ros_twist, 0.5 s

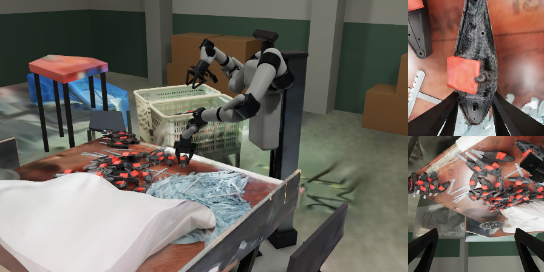R 276 -242 351, 57 3 -82, -2 100 1, 89. L 393 -10 43, 7 -9 -99, -92 37 -10, 38. Camera 920 1698 825, -32 -88 -34, -94 35 0

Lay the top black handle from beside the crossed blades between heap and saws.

right_twist: {linear: {x: 0.000, y: 0.000, z: 0.000}, angular: {x: 0.00, y: 0.00, z: 0.00}}
right_gripper: {position: 0.089}
left_twist: {linear: {x: -0.009, y: -0.001, z: -0.040}, angular: {x: -0.01, y: -0.02, z: -0.01}}
left_gripper: {position: 0.000}
